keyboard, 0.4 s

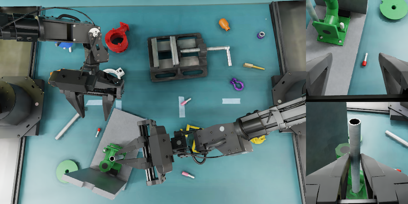R -94 539 -17, -95 25 -17, -17 0 99, 12. L -166 541 90, -11 64 -76, -99 -1 13, 57. Camera 673, -2 97 23, 100 2 0

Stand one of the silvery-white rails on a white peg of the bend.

R> a1 r1 z17
